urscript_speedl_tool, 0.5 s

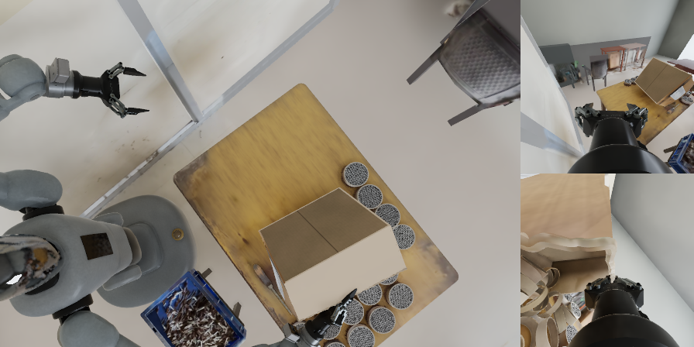R 274 1110 -196, 61 -34 72, 26 -77 -58, 7. L -314 951 357, 80 59 10, 13 0 -99, 101. Camera 1391, 0 99 14, 100 0 0

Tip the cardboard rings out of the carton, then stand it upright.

speedl(in_tool([0.003, 0.001, 0.002, 0.00, 0.00, 0.00]), a=5) # right
rq_move(255) # right
speedl(in_tool([0.000, 0.000, 0.000, 0.00, 0.00, 0.00]), a=5) # left
rq_move(0) # left
